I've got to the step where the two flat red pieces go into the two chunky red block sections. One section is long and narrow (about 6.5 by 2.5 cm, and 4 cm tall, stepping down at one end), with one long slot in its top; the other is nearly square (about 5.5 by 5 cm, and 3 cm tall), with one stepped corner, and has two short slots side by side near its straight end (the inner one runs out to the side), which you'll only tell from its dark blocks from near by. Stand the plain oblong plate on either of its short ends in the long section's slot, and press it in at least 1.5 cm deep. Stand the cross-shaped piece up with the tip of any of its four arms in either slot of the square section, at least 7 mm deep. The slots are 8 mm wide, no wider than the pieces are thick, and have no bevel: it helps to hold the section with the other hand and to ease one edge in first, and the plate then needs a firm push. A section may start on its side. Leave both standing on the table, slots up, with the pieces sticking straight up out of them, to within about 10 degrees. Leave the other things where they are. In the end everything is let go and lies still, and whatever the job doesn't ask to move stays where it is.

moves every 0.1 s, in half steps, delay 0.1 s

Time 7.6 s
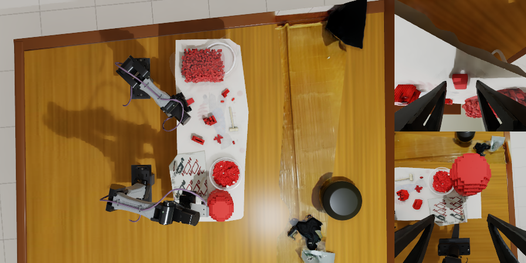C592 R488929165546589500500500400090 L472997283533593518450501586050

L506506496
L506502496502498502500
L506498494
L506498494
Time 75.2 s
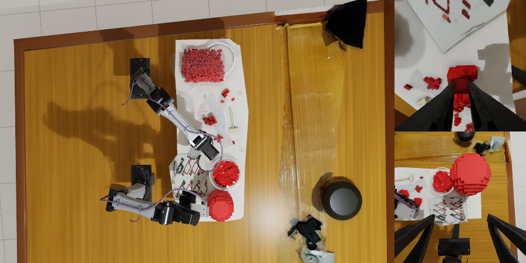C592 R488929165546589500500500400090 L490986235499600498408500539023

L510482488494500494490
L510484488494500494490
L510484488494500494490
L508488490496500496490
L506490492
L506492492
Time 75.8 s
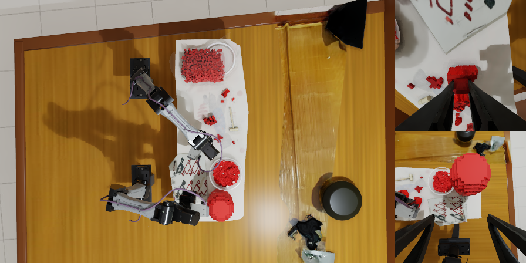C592 R488929165546589500500500400090 L490985234500600497408501539023

L506492492
L506492492
L506492492
L506492492
L504494494
hold
L498504500
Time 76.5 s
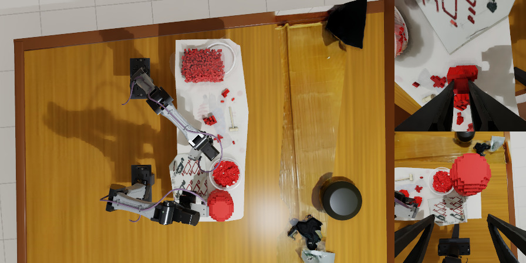C592 R488929165546589500500500400090 L492983233502600495408504539023

L498504500
L498504500
L498504500
L498504500
L498504500
L498504500
L498504500
L498504500
L498504500
L498504500
L498504500
L498504500
L498504500
L496510504502500504490
L496514508504500506490
L490532514508500510490
L485550522514500514490
L481560527516500516490
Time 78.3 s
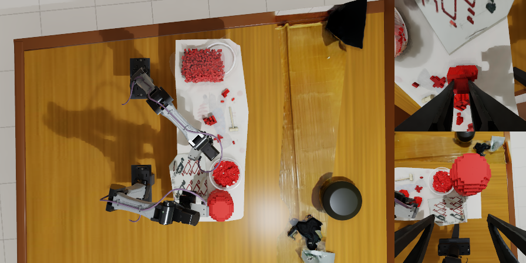C592 R488929165546589500500500400090 L491984233501600496408503539023

L477568531518500517490
L479554529516500514490
L479554529516500514490
L479554529516500514490
L479556529516500514490
L479556529516500514490
L479556529516500514490
L479558529516500514490
L479558529516500514490
L479558529516500514490
L479560529516500514490
L479560529516500514490
L479560529516500514490
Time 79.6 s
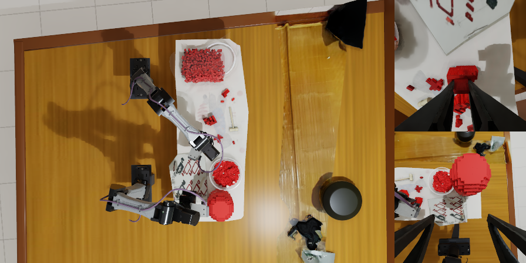C592 R488929165546589500500500400090 L491986233499600497408501539023

L479560529516500514490
L479562529516500514490
L479562529516500514490
L479562531516500514490
L479562531516500514490
L479564531516500514490
L479564531516500514490
L479564531516500514490
L479564531516500514490
L479566531516500514490
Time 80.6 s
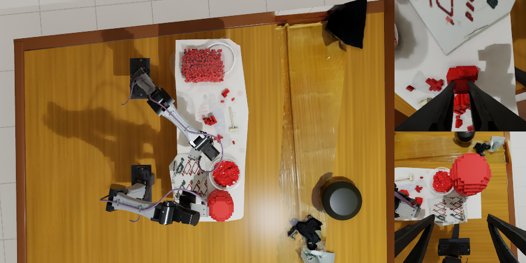C592 R488929165546589500500500400090 L491986233499600497408501539023

L489540518508500508490
L500514506502500502490
L506494498496500496490
L512476492492500492490
L512476494492500492490
L510478494494500494490
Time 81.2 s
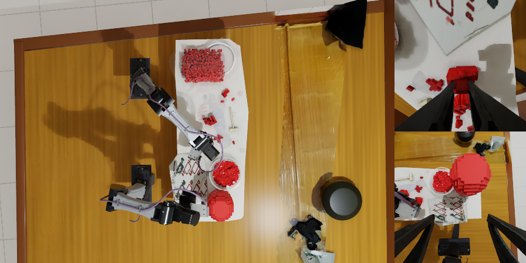C592 R488929165546589500500500400090 L491986233500600496408501539023

L508480496494500494490
L506484498496500496490
L506484498
L506484498
L506484498
L506484498
L506484498
L506486498
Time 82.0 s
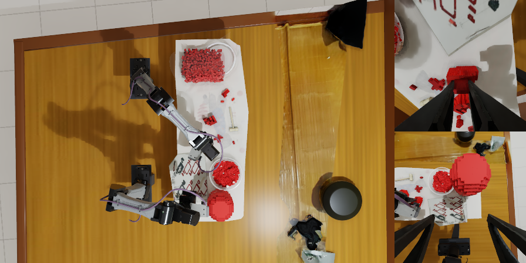C592 R488929165546589500500500400090 L491985233501600495408503539023

L506488498
L504492500
L504498500
L504498500
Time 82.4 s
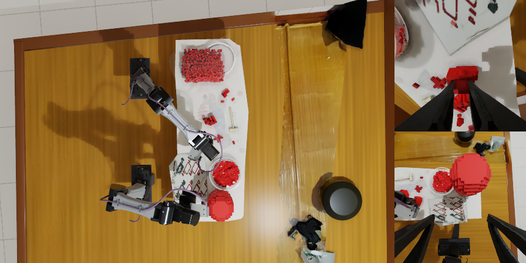C592 R488929165546589500500500400090 L492984232502600494408504539023

L504498500
L504498500
L504498500
L504498500
L504498500
L504498500
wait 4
L498508504502500502490
L494516510504500506490
L486532516510500510490
L481550525514500514490
L473562529518500517490
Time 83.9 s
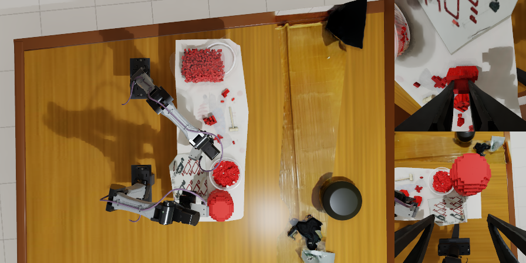C592 R488929165546589500500500400090 L492984233502600494408504539023

L469574533521500519490
L471572531521500519490
L473566529518500517490
L479554525516500514490
L479554525516500514490
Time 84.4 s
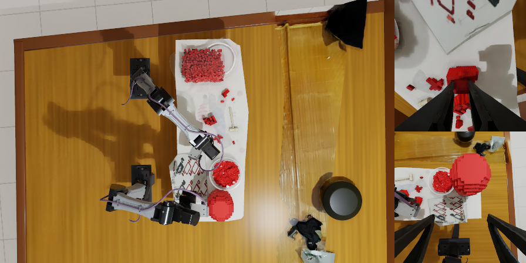C592 R488929165546589500500500400090 L491986234500600496408502539023

L479554525516500514490
L479556525516500514490
L479556525516500514490
L479558525516500514490
L479558525516500514490
L477560525516500514490
L477560525516500514490
L477560525516500514490
L477562525516500514490
L477562525516500516490
L488536512508500508490
L498512500500500500490
L506492492496500496490
L512474486490500492490
L512474486492500492490
L512476488492500492490
L508478490494500494490
L508478492494500494490
L506478494494500494490
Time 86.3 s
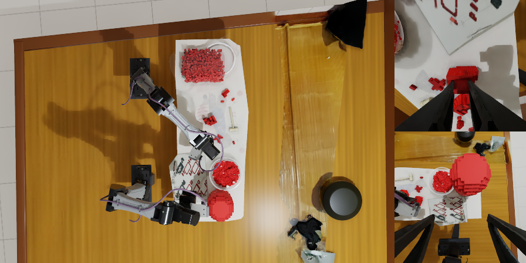C592 R488929165546589500500500400090 L492986233501600495408503539023

L506478494494500496490
L504480494496500496490
L504482496
L504482496
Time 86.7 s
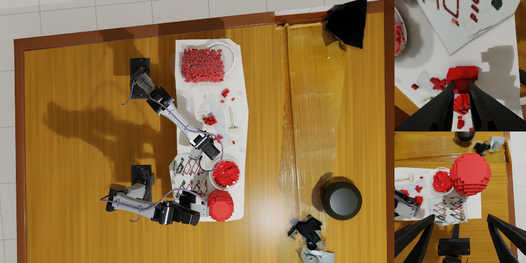C592 R488929165546589500500500400090 L493986232502600494408505539023

L504482496
L504482496
L504482496
L502484496
L502488498
L500492498
L500494500
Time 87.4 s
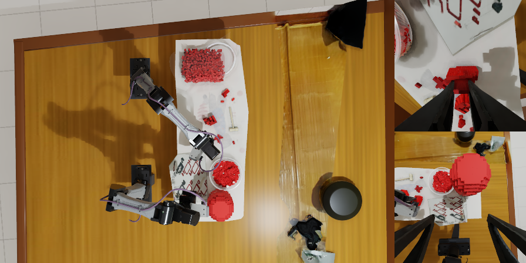C592 R488929165546589500500500400090 L493984232503600492408506539023

L500496500
L498496500
L498496500
L498496500
L498496500
L498496500
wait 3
L500500498502500504490
L502504498506500508490
L504512496508500512490
L500532502514500518490
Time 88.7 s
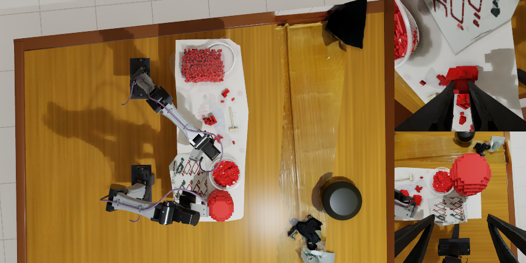C592 R488929165546589500500500400090 L495979230505599490408509539023

L490558510517500520490
L484564516517500520490
L484558516512500516490
L490554512508500512490
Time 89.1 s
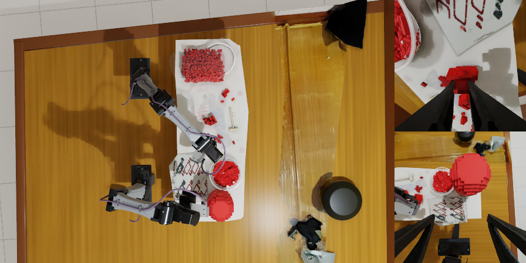C592 R488929165546589500500500400090 L495981230501600494408504539023

L492556510508500510490
L492562510508500510490
L492558510508500510490
L494554508508500508490
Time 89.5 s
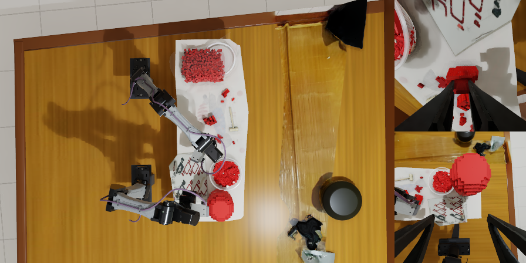C592 R488929165546589500500500400090 L494982230500600494408502539023

L494550508508500508490
L494550508508500508490
L492550510508500508490
L492550510508500508490
L492550510508500508490
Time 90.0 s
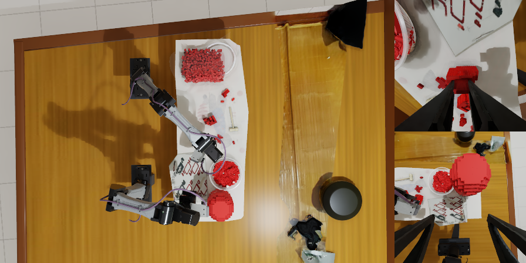C592 R488929165546589500500500400090 L494983230500600494408502539023

L494546508508500508490
L494544508506500508490
L494544508506500508490
L494544508508500508490
L494544508508500508490
L494544508508500508490
L494544508508500508490
L494544508508500508490
L494544508508500508490
L494538508506500508490
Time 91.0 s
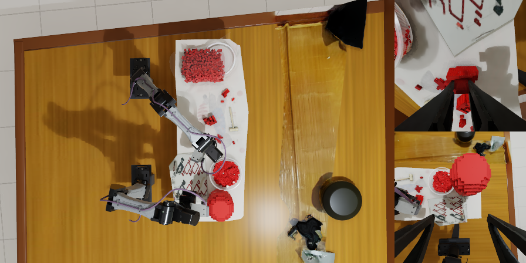C592 R488929165546589500500500400090 L494985231499600496408501539023

L496524506504500504490
L496520506
L496520504
L496520504
L496520506
L496520506
L496520504
L500500500500500500490
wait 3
R500500500500500500474 L500500500500500500528
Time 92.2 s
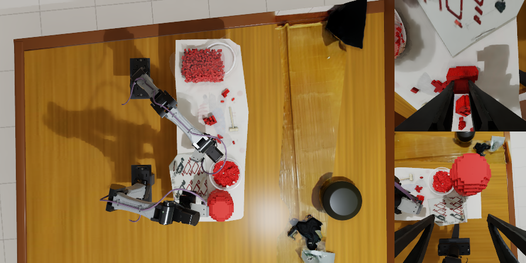C592 R488929165546589500500500400090 L494987231498600496408499539023

R500500500500500500474 L500500500500500500528
R500500500500500500486 L500500500500500500524
hold
hold
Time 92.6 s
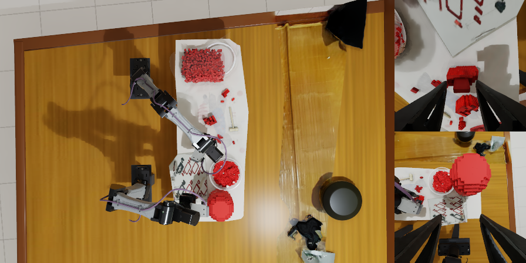C592 R488929165546589500500500400064 L494987231498600496408499539050

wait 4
L500490500
L500480500
L502460498
L502444498
L496438514
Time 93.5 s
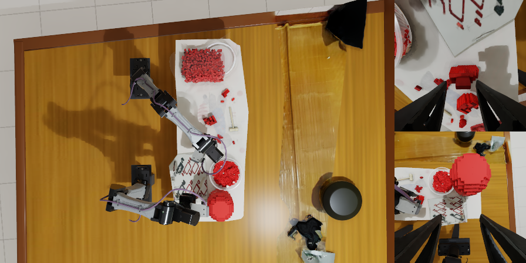C592 R488929165546589500500500400064 L495982229500600494408502539050

L489442532502496504500
L482444555502480508500
L484430566494464506500
L482418575490452502500
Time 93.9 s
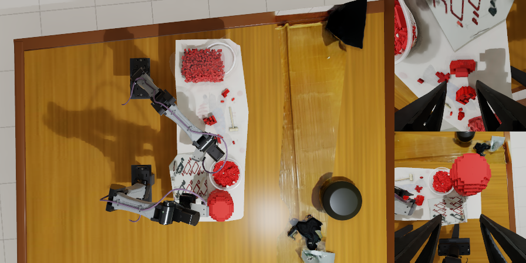C592 R488929165546589500500500400064 L495978234497600496407499535050

L482416575486446500500
R505510520500498500500 L486424568484444498500
R507518538500494502500 L486436566484442498500
R512530562500492504500 L490446560484446498500
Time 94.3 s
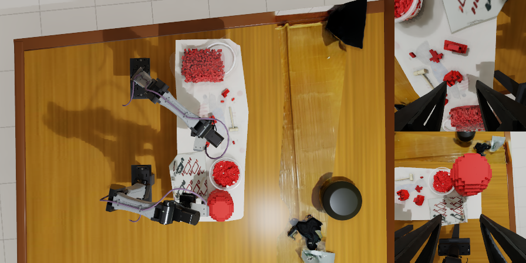C592 R488929167546589501501500400064 L492968247497600492401498511050

R514534570500492502500 L492450554484448496500
R516530560500496500500 L495456540486458496500
R518530558500498500500 L493458538486460494500
R522528559498498498500 L493460538488460494500
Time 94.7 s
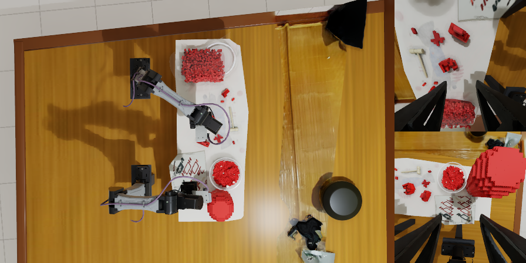C592 R490935180542590505510501401064 L491962257500599487401498486050

R522534565498496500500 L493460542488460494500
R524540567498496502500 L495456544488460494500
R526542567500498502500 L495458546486460492500
R526542567500498500500 L493462546488460494500
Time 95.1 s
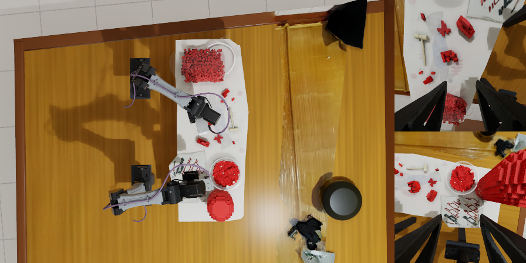C592 R491940191540591508517501401064 L490958264503599484405498470050

R524542569500496500500 L493462546488460492500
R526542571498496500500 L495462544488460492500
R526542571498496500500 L493464546488460492500
R526544571498496500500 L493462546488460490500
